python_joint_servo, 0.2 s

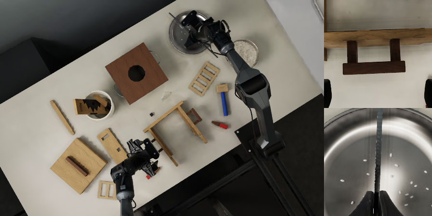R joints -2 140 -115 11 49 -24, 566 -298 44, 39 8 -92, 26 -97 2, 4. L joints -13 86 -44 -33 48 87, 221 124 89, 2 -41 -91, -100 -7 1, 87. Camera 247 52 1331, 8 -5 -100, -52 -86 0
right.servo_j([-0.029, 2.442, -2.001, 0.184, 0.853, -0.414])
right.gripper.move(0.004)
left.servo_j([-0.226, 1.506, -0.767, -0.572, 0.829, 1.519])
left.gripper.move(0.087)

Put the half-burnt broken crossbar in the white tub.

right.servo_j([-0.040, 2.458, -2.008, 0.205, 0.825, -0.437])
right.gripper.move(0.000)
left.servo_j([-0.214, 1.479, -0.780, -0.583, 0.830, 1.496])
left.gripper.move(0.088)
